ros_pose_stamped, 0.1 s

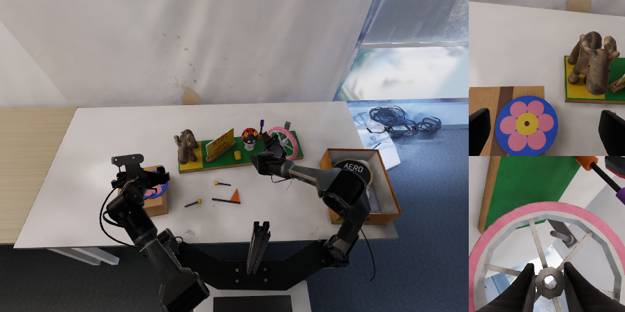R 372 -123 167, 73 -34 -59, 67 54 51, 23. L 192 336 290, 77 13 -63, 15 -99 -2, 90. Camera -196 46 966, 55 1 -84, 0 -100 -1
right_pose: {position: {x: 0.3722, y: -0.1232, z: 0.1666}, orientation: {x: 0.478, y: 0.754, z: 0.056, w: 0.447}}
right_gripper: {position: 0.0233}
left_pose: {position: {x: 0.1923, y: 0.3359, z: 0.2898}, orientation: {x: -0.900, y: -0.064, z: -0.429, w: 0.039}}
left_gripper: {position: 0.0900}

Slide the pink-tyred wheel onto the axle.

right_pose: {position: {x: 0.3675, y: -0.1107, z: 0.1299}, orientation: {x: 0.324, y: 0.822, z: 0.023, w: 0.467}}
right_gripper: {position: 0.0000}
left_pose: {position: {x: 0.1934, y: 0.3349, z: 0.2850}, orientation: {x: -0.902, y: -0.065, z: -0.426, w: 0.030}}
left_gripper: {position: 0.0913}
